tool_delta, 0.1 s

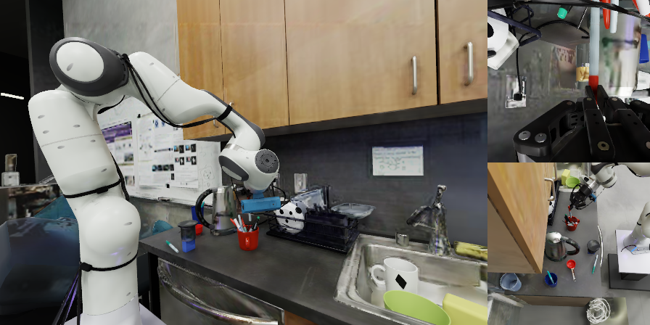R 16 151 833, -14 42 89, -99 0 -16, 11. Camera 377, 0 2 100, 100 4 0

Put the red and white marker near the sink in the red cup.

R540500513500500500489
